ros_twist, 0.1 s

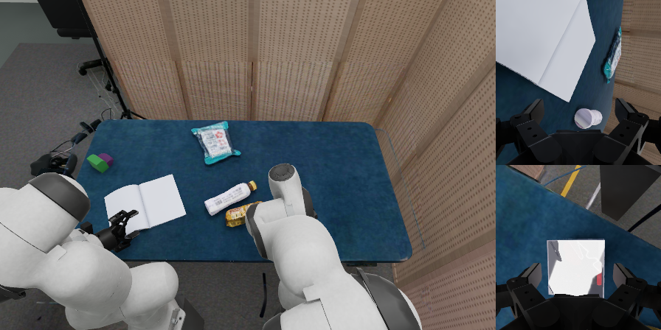R 278 -212 134, -4 -25 -97, -51 84 -19, 85. L 284 360 102, 73 -50 -46, 48 -10 87, 85. Camera -140 -45 1110, 57 1 -82, 3 -100 1

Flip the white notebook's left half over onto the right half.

right_twist: {linear: {x: 0.002, y: 0.003, z: 0.006}, angular: {x: -0.03, y: -0.03, z: -0.07}}
right_gripper: {position: 0.085}
left_twist: {linear: {x: 0.002, y: -0.003, z: -0.047}, angular: {x: -0.01, y: 0.00, z: 0.06}}
left_gripper: {position: 0.085}
